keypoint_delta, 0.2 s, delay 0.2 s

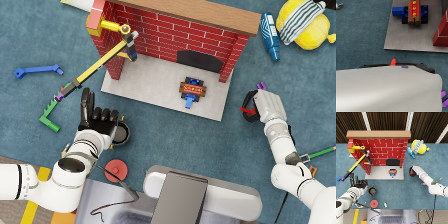R 222 1304 237, -65 76 -7, 11 18 98, 9, tips -13 85 125, -11 118 131, -17 90 80, -35 89 75, -54 94 72. L -180 1016 228, -29 0 96, 3 100 1, 37, tips 19 66 130, 23 125 136, 24 86 78, 40 87 71, 58 93 65. Camera 1360, 0 98 18, 100 0 0

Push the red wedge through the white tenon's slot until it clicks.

R504501495485486512485485493t500500500i500500500m500500500 L512501501483501492477511493t500500500i500500500r500500500
